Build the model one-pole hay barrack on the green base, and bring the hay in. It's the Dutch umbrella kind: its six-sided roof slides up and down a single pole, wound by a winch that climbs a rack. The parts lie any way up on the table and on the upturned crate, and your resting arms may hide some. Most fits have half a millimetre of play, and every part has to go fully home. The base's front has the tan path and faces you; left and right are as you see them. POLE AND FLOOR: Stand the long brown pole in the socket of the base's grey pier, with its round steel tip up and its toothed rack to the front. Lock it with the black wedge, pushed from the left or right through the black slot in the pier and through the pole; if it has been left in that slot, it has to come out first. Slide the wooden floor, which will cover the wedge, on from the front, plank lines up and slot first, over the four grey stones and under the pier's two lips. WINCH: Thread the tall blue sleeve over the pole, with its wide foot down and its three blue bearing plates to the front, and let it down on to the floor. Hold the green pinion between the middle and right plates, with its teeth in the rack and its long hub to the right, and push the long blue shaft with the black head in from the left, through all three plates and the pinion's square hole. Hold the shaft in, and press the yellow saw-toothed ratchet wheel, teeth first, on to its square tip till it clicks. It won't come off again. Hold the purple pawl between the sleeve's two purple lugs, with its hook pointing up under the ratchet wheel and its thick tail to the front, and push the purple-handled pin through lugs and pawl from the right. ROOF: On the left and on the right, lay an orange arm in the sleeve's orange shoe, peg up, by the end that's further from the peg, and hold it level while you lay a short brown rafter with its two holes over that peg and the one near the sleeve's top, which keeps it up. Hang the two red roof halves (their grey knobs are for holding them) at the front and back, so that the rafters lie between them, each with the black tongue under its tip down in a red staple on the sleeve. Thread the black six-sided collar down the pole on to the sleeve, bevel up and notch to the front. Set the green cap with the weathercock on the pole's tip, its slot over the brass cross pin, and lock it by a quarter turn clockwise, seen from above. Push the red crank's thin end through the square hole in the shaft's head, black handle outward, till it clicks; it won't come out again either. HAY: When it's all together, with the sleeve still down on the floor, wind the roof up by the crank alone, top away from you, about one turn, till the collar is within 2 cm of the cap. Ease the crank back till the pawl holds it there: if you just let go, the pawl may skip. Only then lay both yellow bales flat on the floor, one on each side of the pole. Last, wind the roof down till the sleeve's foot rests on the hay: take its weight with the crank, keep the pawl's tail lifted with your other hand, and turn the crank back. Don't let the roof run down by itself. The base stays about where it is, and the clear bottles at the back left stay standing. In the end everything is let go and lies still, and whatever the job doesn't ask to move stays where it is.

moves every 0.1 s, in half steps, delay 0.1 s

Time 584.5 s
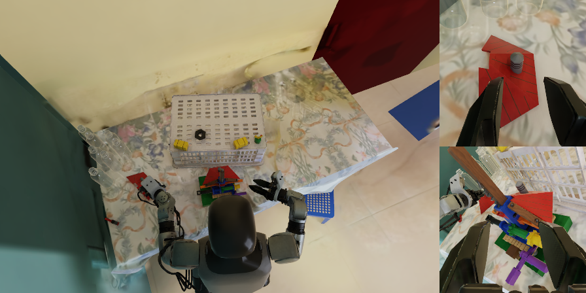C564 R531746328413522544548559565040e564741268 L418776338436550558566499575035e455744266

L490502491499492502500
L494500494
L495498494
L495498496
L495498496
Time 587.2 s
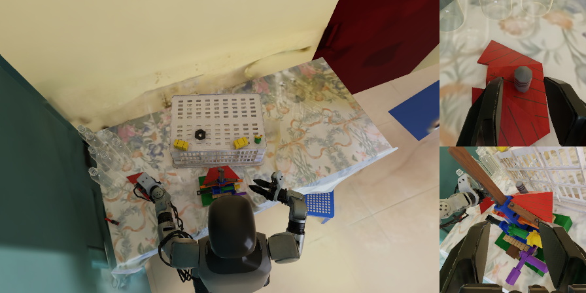C564 R531746328413522544548559565040e564741268 L411782344436550558568501574035e455742275

L494504500
hold
hold
hold
L497502501500500500466
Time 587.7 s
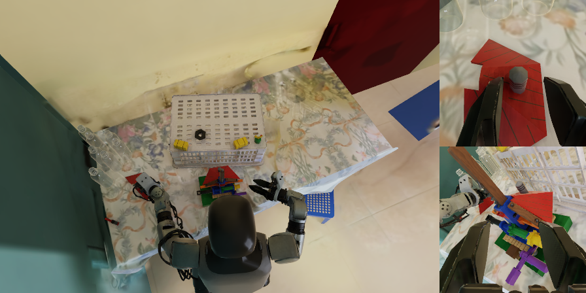C564 R531746328413522544548559565040e564741268 L411782344436550558568501574035e454742276

L499500502500500500466
L501498503500502500480
L501496504502502501487
L501496504502502501487
L501496503502500501487
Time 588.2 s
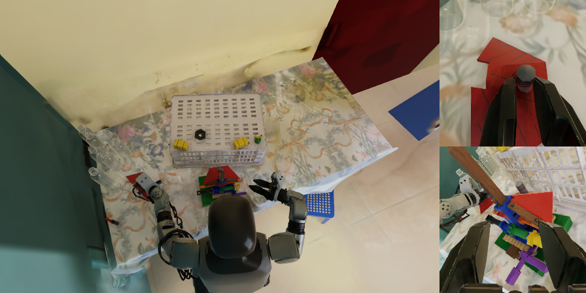C564 R531746328413522544548559565040e564741268 L411783343436551558568501573015e454742276

L499496502
hold
L501496503
L501496503
L501498503
L501498503
L501498503
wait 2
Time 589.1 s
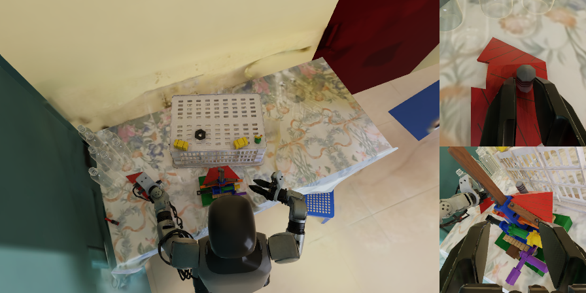C564 R531746328413522544548559565040e564741268 L411782344436550558568501574015e454742276

L499490502e496500499
L499474502e492498491
L501458503e488498486
L501460503e489498488
L501476503e494498494
